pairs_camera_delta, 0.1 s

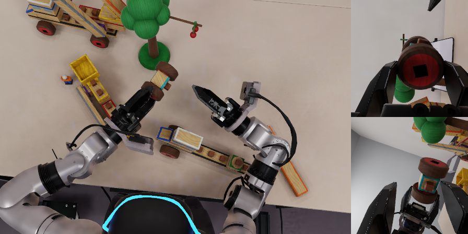R 49 -60 754, -77 -63 -12, -5 -13 99, 48. L -51 -47 764, 70 -70 15, 7 27 96, 51. Camera 917, 0 -27 -96

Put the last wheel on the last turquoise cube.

R: position x=+0 y=+2 z=-1 rotation rx=+0.1 ry=-0.3 rz=+0.1 grip=+1 | L: position x=-26 y=+2 z=+4 rotation rx=-10.7 ry=-0.4 rz=-4.5 grip=-40
